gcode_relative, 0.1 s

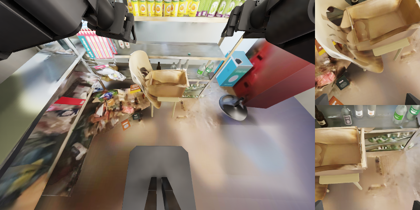R 600 -253 98, 69 -6 -72, -9 -100 0, 75. L 567 137 96, 60 -22 -77, -35 -94 0, 64. Base. Camera 217 25 247, 49 0 -87, 1 -100 1

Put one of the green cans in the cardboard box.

T1 G91 G1 X0.0 Y0.0 Z0.0 A0.0 B0.0 C0.0 S74.9
T2 G91 G1 X0.0 Y0.0 Z0.0 A0.0 B0.0 C0.0 S63.8
M100 (base) 4.9 -1.2 0.0
